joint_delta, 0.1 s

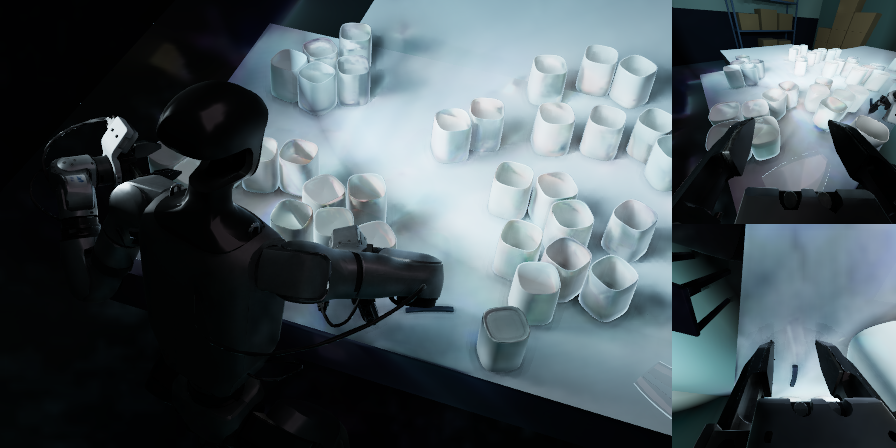R joints -64 -47 94 -30 -33 57 72, 210 -129 18, 14 -20 -97, 78 62 -2, 45. L joints 18 19 76 -40 -23 46 -80, 158 281 190, 89 -37 -26, -37 -93 4, 80. Camera -559 -606 1220, 55 40 -74, 58 -81 0

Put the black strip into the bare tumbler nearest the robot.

R501500500500497500499499
